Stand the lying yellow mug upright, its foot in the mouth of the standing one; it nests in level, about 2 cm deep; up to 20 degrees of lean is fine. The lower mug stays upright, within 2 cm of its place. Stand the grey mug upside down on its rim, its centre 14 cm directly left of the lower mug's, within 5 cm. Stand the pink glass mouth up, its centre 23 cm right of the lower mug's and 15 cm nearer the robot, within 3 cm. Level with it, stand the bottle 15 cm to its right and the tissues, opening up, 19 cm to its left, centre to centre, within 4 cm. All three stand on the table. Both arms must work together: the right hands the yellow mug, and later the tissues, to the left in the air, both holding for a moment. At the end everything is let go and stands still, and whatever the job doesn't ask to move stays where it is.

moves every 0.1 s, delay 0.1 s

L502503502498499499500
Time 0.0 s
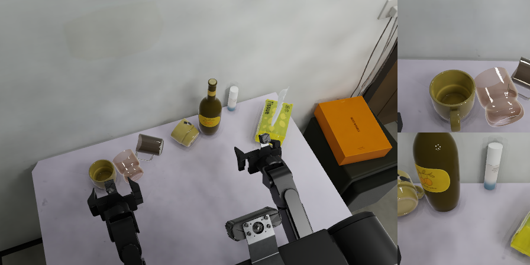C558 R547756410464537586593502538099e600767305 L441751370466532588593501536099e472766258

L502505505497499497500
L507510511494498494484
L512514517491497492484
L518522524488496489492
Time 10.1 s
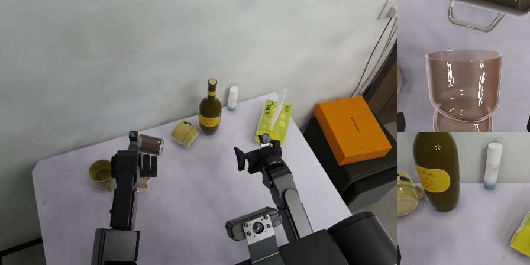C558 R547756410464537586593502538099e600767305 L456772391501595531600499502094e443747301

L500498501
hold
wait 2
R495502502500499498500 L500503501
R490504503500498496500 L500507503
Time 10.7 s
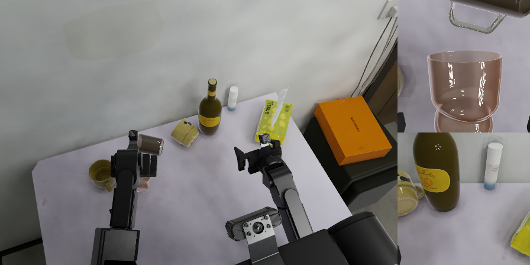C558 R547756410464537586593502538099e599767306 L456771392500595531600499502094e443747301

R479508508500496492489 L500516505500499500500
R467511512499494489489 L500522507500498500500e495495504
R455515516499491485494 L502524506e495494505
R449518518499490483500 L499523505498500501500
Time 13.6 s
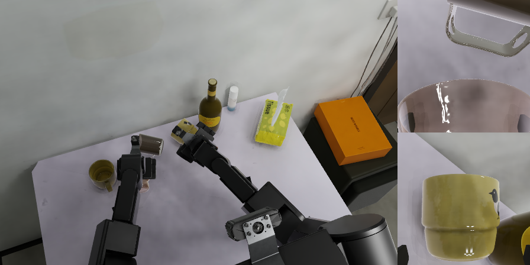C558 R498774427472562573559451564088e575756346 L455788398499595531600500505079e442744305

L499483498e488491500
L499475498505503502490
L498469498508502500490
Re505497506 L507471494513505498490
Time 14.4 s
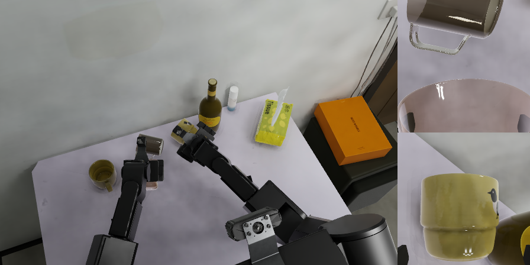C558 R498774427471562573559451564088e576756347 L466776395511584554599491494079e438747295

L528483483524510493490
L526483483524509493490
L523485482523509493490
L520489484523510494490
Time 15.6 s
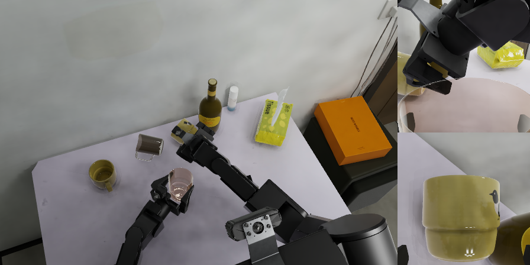C558 R498774427471562573559451564088e577755349 L494769382557495582582497443079e440754272

L505501502506502498490
L502497503504501499490
L501497502
L500496502
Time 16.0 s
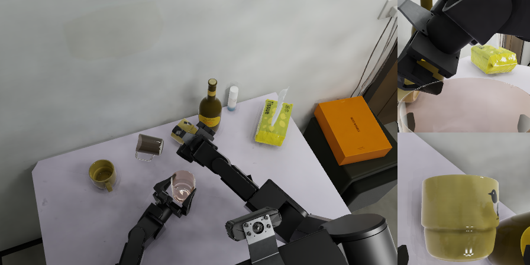C558 R498774427471562573559451564088e577755349 L496771381559488580580499440079e441754274

L500495502
L500495502
L500495502
L500496501
L500498500
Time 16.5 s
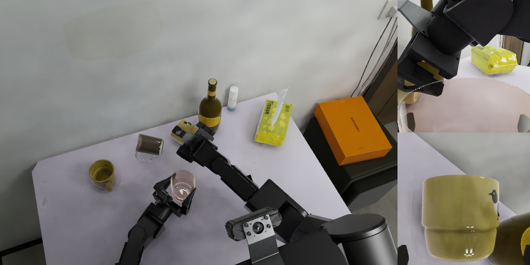C558 R498774427471562573559451564088e577755349 L496770382559488580580500440079e441754274

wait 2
R499503503
R497506506500500501500
R493512512499499502500 L500502500500500501490
R490518515498498503500 L500506500
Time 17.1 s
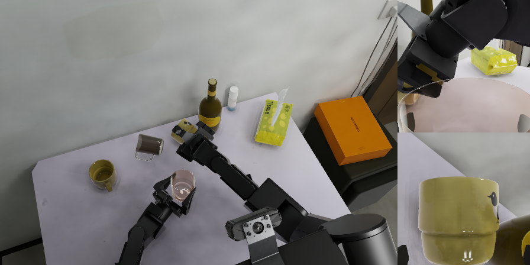C558 R498776429470561574559451564088e576754350 L496770382559487580580500440079e441754275

R492519516 L500511501501500502490
R492517512 L500517501500501504490
R491513508 L500517501
R493511507 L499513501
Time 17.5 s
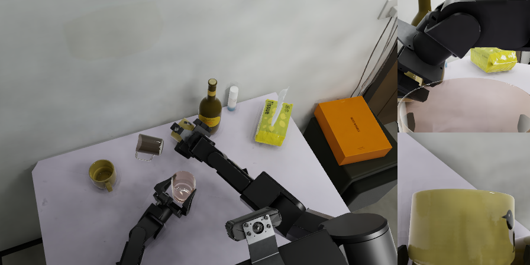C558 R495782435468561572558452566088e573751354 L496773382560487579580502440079e441754276

R493510507 L500510500
R493509507e493492509 L501507500
R494506504e495493508 L501505500
R495504503 L500503500
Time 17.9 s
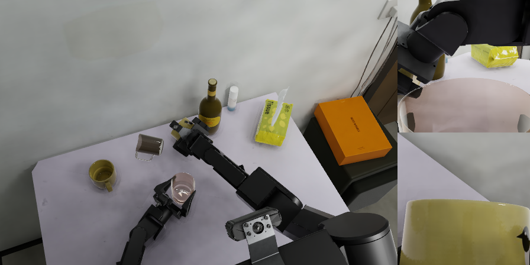C558 R494785438469562572560454565088e571749356 L496776382560488579580502440079e442754276

R497503500 L500502500500500501521
R498503498 L500502500500500501521
R497501498 L501502499500500501519
R496501498 L500503499
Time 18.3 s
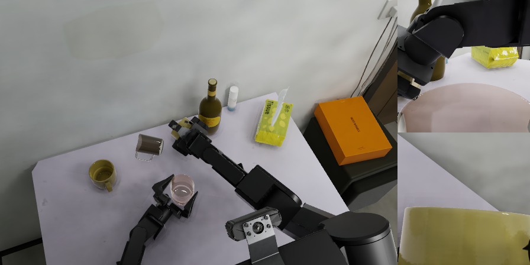C558 R493785440469562572559453565088e570748358 L496776382560487579580502440097e442754277

R497501498 L500503498
R498500499 L500503498
R498500498 L500503498
R498500499 L500502499
R498500499
R499500499 L499498497
L498495496
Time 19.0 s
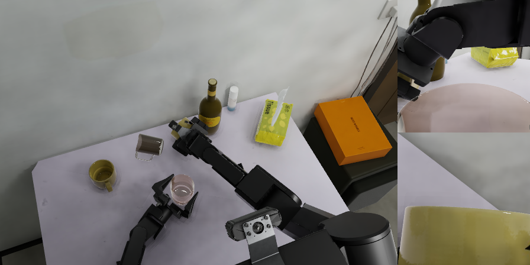C558 R493786440469562572559453566088e570748358 L496776382560488579580502440098e442754276

R499500499499500501460 L494487491
R499500499499500501460 L490479487
R499500499499500500460 L482471484
R499500499500499500460 L477466483500500500500
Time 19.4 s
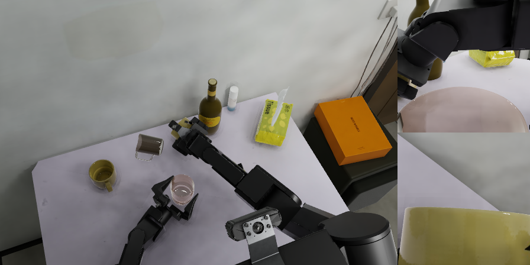C558 R493786440469562572560454565085e570748358 L495773379560490579580501439098e439753273

R499497498500499501460 L470468485495501500500
R501494498 L464471486491502501500
R502486497e508499503 L452477490486503502500
R502478496e511500502 L445480494483505502500
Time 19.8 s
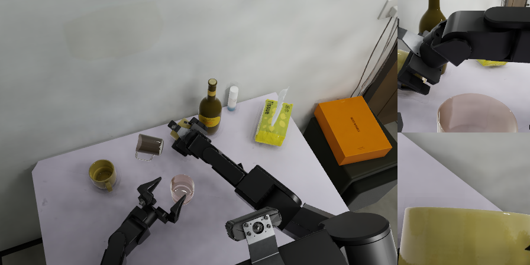C558 R492785438468563570559455567085e570748357 L484765374563500578578490438098e430746267

R497467491507498504490 L439480503482505503500
R493460486509497508490 L436483507480504501500e467461511
R481455475512494513490 L444489515479505501500e475466523
R474454468515493516490 L454491522479506500500
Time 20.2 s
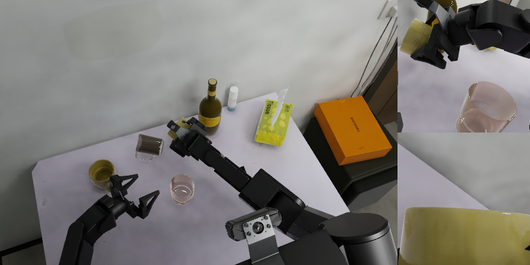C558 R489775433461557573561457566085e573751355 L465756373571520567570470435098e417732270

R470455462516492518490 L471484536480508500500
R467455459516491520490 L482482544480509501500
R467457461515492518490 L499480551481510500500
R472461466513493515490 L510481554481512501500
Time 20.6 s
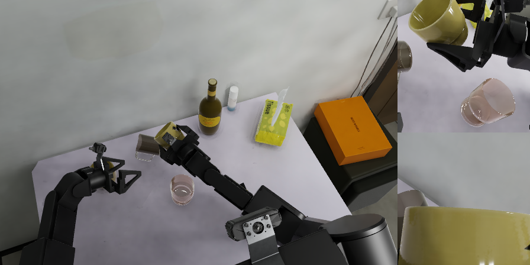C558 R478762419443530576564459564085e574756346 L456749386580537547560450438098e413720290

R483471479510496510490e497501497 L509483547483510502500
R490480486507498507490e500499502 L503485543486507502500
R495488493505498503490 L498491528489503501500
R499491499 L497498521493500501500
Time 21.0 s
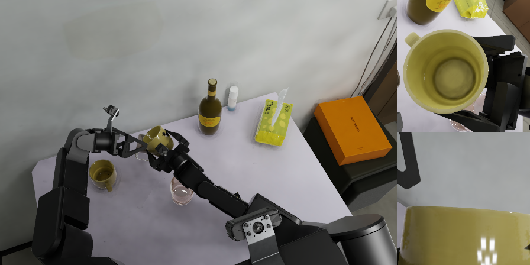C558 R471754410436514575566460564085e572758343 L461742402585547523551437441098e421711315

R502491502 L496499508497500500500
R502491502 L496501504
R502491502 L498499501
R502491502 L499498501
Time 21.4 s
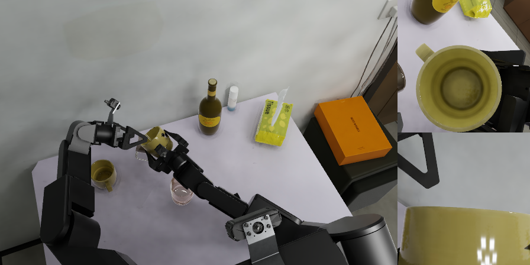C558 R471754409436514575566460564085e572758343 L461742405585549521551435444098e424708321

R501492502 L499498501
R501495502 L499499501
R500496501 L499499501
R500497501
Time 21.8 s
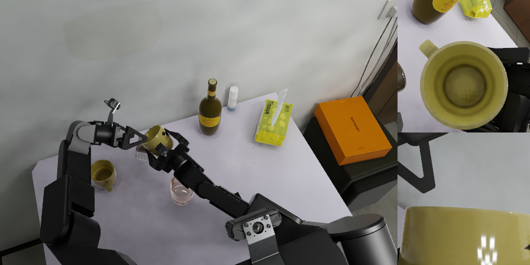C558 R471752410436513575566460563085e572757344 L461742405585549521551435444098e424708321

L500498501
hold
hold
hold
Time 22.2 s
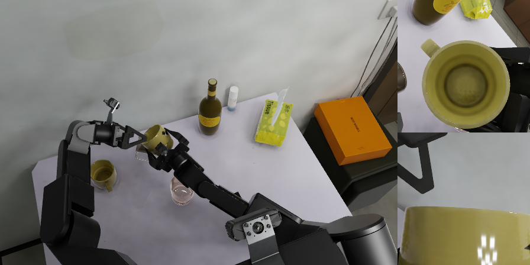C558 R471751410436512575566460563085e572757344 L460742406585548521551435444098e424708321

hold
L504501501
L507503502
L515507505499501500500
L521511506499502501500e510497512
L523513506e510497513
Re503497507 L518511504
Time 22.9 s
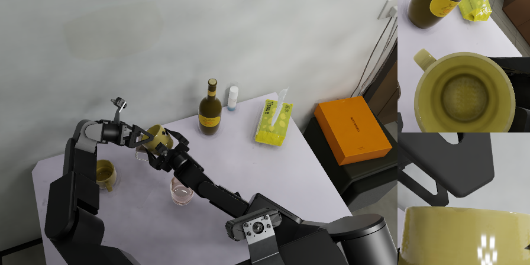C558 R471751410436512575566460563085e572757344 L466744408585548520550434444098e427708324

Re504496508 L512508504
L511508503
L511509502
L510510500
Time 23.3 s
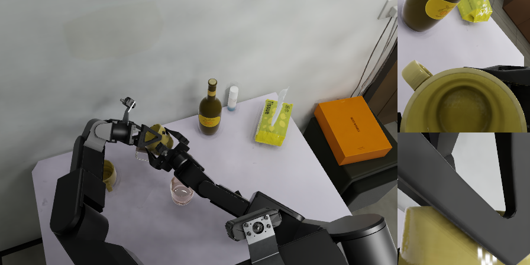C558 R471751410435512575566459563085e573756346 L472746410585548520550435443098e429708327

R500502499 L507509499
L506508498e503498504
L504508498e502497503
Re502497505 L501506497
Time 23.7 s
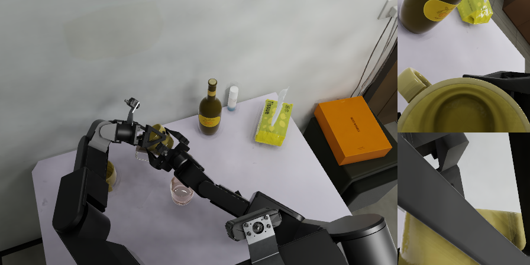C558 R471751410436512576566459563085e573756346 L475748410585548520550434444098e430708328

Re502497505 L498499501
hold
R501500502
hold
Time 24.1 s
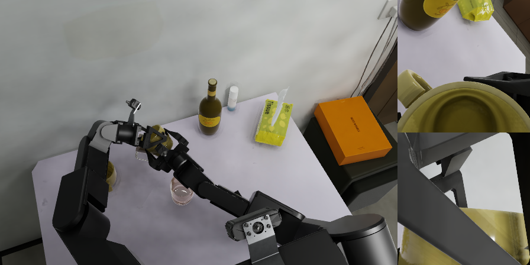C558 R471751409435512575566460563085e573756347 L475749410585548519550434444098e430708328

L499501499499500501460
L499501499499500501460
L500499499500501500460
R501501501 L499500499500501500460
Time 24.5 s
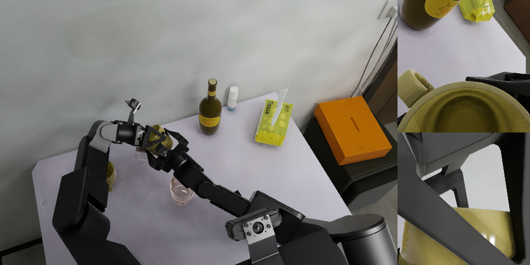C558 R471751409435512575566460563085e573756347 L475749410585549520551434444084e430708328

R501501501 L500501500500501500460
L500501500500500500460
hold
hold
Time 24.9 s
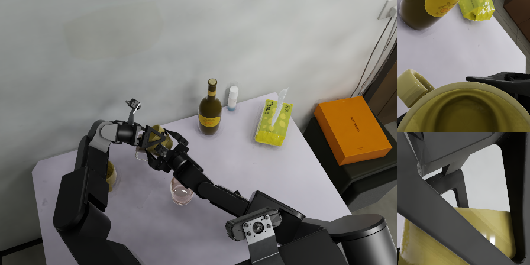C558 R470751409435512575566459563085e573756347 L474749410585549519550434444084e431708329

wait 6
R500501500499500500516
R500500500499500500516
R500500500500500500514
hold
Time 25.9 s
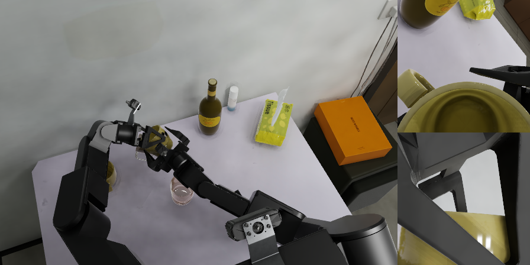C558 R471751410435512575566459563098e573756347 L474749410585549519551434444084e431708329

R500503499
R500503499
R500502499
R502502496
R505501494
R511498488
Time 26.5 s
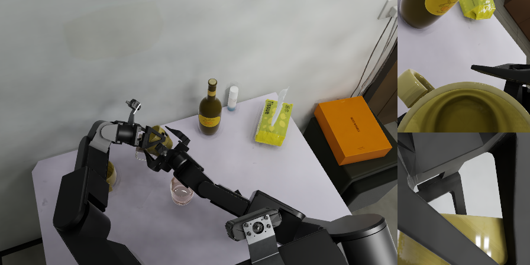C558 R471750410435512575566459563099e574756347 L474750410585549519551434444084e431708329

R516500482
R526501481499503501500 L495500497501500502490
R532500483499505502500 L491501494501500504490
R541501492498508504500 L478503486503499509490
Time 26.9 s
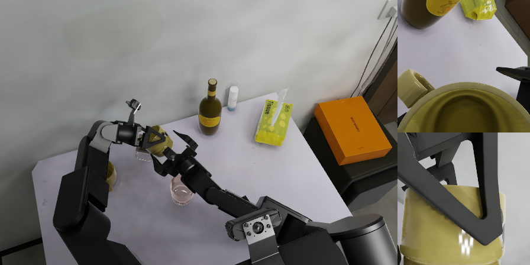C558 R477750406437512577568460562099e579758344 L474750410585550519551435444084e431708328

R548503502496512505500 L469503480505499513490
R555506514495517505500 L459502471506499517490
R557507519494518506500 L457501468507499519490
R558509519494518506500 L458498465508500519490
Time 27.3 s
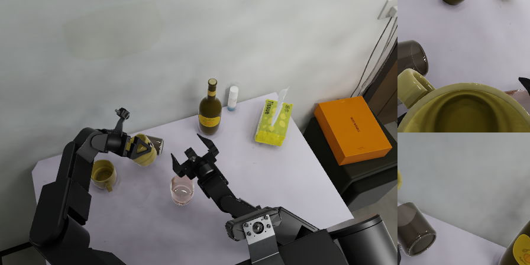C558 R497752407452513587581469550100e588762335 L459754402570566526567451444084e419704317

R559510520494519506500 L459500466508500520490
R558512519493519506500 L462499466508500520490
R557512519493519506500 L463501466507500519490
R559511519493519506500 L470501469506501516490e485497460
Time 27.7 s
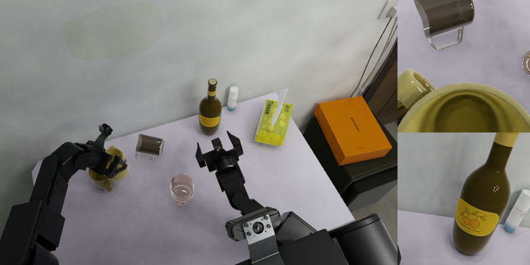C558 R520755415475518595594480528100e593763329 L440756390546581536579480442084e408699300

R559511519493519506500 L474502474505500513490e489500466
R559511519494519506500e503503489 L486498484505500507490
R559512519494519506500e501502492 L490494491503501506490
R559515518492519507500 L496492498503501503490
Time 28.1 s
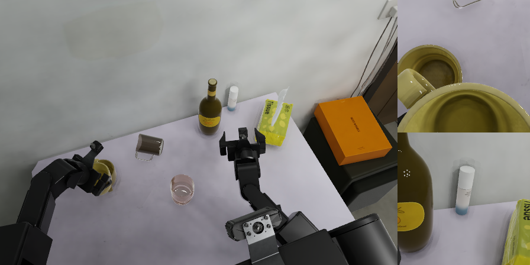C558 R544758424499524597599490503100e596764326 L430759380532586539581497442084e403698289

R555517518492518506500 L499493500
R549513517494517505500 L499493501
R541509517495514505500 L498494501
R527505512497509504500 L498494501
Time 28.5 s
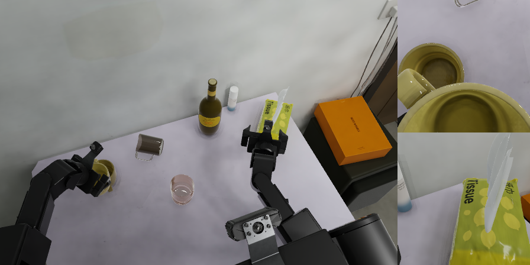C558 R564763430520534592598497480100e596764326 L429759380531586540581498441084e403697288

R519504508498507502500 L498494501
R510504504498504501500 L499495500
R504502503 L499497500
L500498501
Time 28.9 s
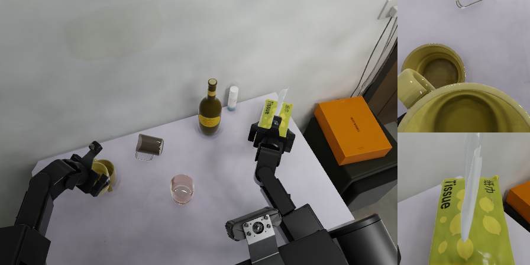C558 R571764432526537589596499473100e596763328 L429758380531586541581499441084e403697287

L500498501
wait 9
L500500503
L499500507
L499501516501499499490
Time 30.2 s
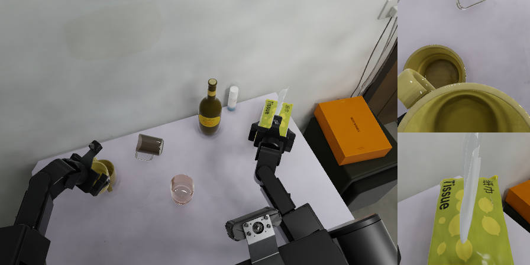C558 R571764433526537589596499472100e596763328 L429757380530586541581500441084e403697288

L500502524
L501504530501500498490
L501503531
L497506527501498499490
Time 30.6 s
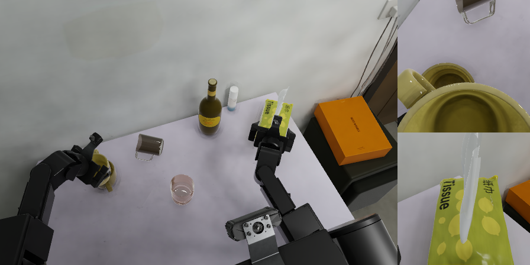C558 R571764433526537589596499472100e596763328 L429756388532585543580500440084e405697293

L497509522
L499513512
L501513508
L502515504
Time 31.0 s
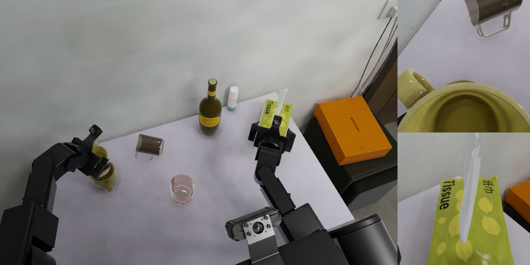C558 R571764433526537589596499472100e596763328 L428757395532584545581501441084e407698300

L503517502
L504518501
L505521500
L505522500
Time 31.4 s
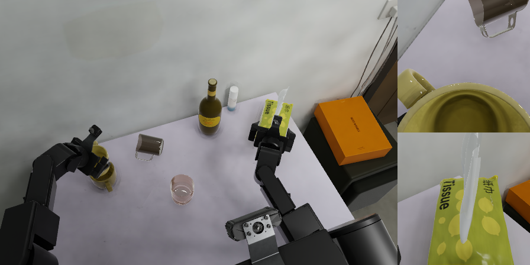C558 R571764433526537589596500472100e596763328 L427759396531583546581502442084e408699301

L505522500
L505522499
L505520499
L505518499
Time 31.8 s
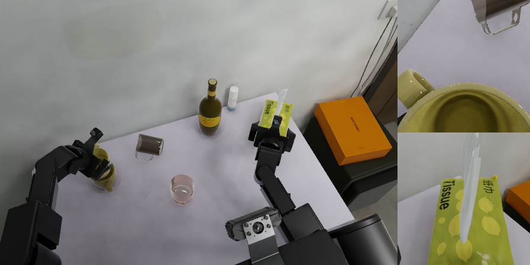C558 R571764433526537589596500472100e596763328 L427763396531583546581502442084e409700302

L505517500
L506518499
L506517499
L505516498
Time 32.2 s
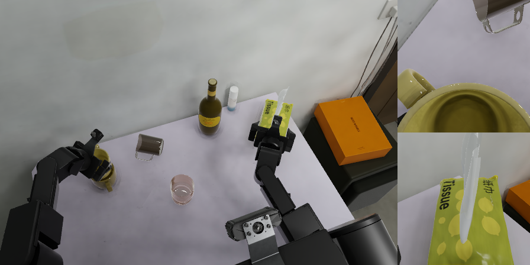C558 R571764433526537589596500472100e596763328 L427765397531583546581502442084e409701303

L504516498
L504515498
L504514498
L504513498
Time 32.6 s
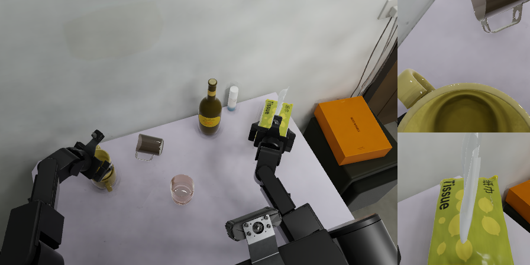C558 R571764433526537589596500472100e596763328 L427766397532583546581501441084e410702303

L504513498
L504512499
L504512498
L504508499
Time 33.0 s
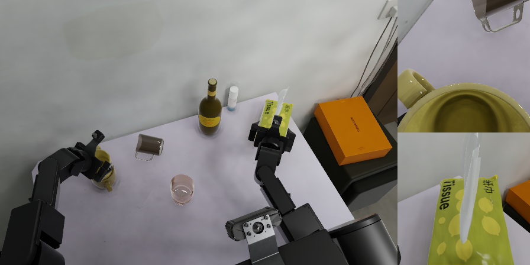C558 R571764433526537589596500472100e596763328 L428767397532583545581501441084e410702303

L502505499
L502503500
hold
hold
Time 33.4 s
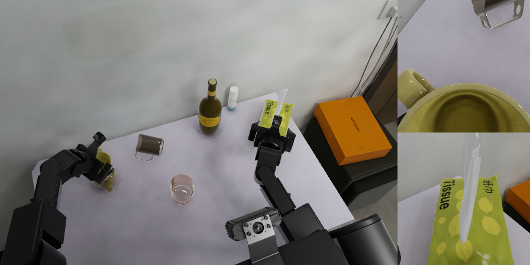C558 R571764433526537589596500472100e596763328 L428769396532584544581500441084e410703304

hold
L501500500500500499516
L501500500500500499516
L500500500500500500515
hold
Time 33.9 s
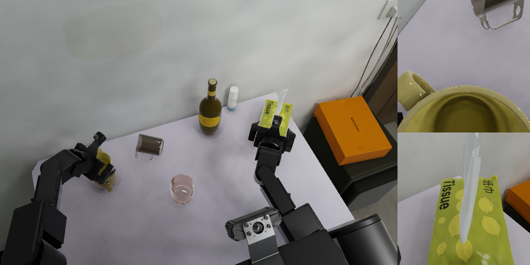C558 R571764433526537589596500472100e596763328 L428769396532584544581500441097e411703304

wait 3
L498497499
L498494498
L496486495
L494479494
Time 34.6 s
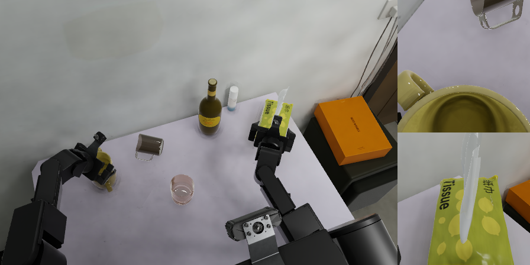C558 R571764433526537589596500472100e596763328 L428769396532584544581499442098e411703304

L490468492
L489462492
L496465495502503503500
L503471499502506505500
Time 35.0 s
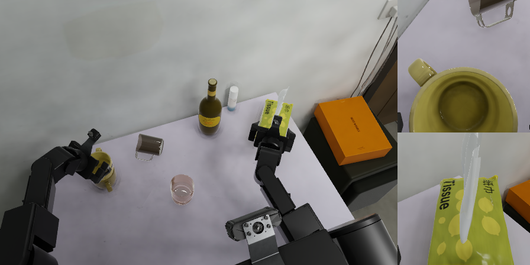C558 R571764433526537589596500472100e596763328 L426760393532585542581499441098e408699300

L518480507502511509480
L526488513501514512480
L539498520500518514489
L547506526500521516500
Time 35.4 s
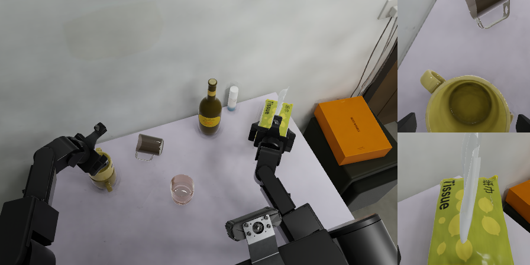C558 R571764433526537589596500472100e596763328 L429754396524589540572511432077e409695304

L544510525499521516500e525503541
L535511523499519517500e526501539
L526514522499517517500
L521513520499518518500
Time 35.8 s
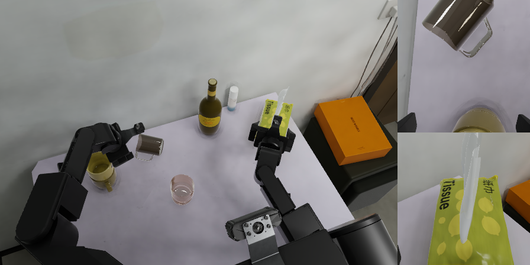C558 R571764433526537589596500472100e596763328 L446759405512594533543525413077e418696320

L522515520499518518500
L523517519498518518500
L524517519498517518500
L522515520498517518500
